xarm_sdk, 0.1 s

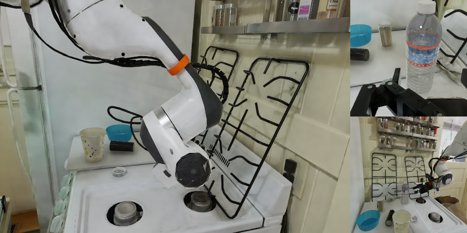R 600 86 119, 37 87 -31, 92 -39 0, 87. Camera 255 -537 460, 44 84 -32, 89 -45 5
arm.set_servo_cartesian([599.8, 85.6, 119.1, -179.8, -72.0, 66.6])
arm.set_gripper_position(848)

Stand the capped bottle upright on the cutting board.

arm.set_servo_cartesian([608.3, 117.7, 118.0, -180.2, -72.0, 66.9])
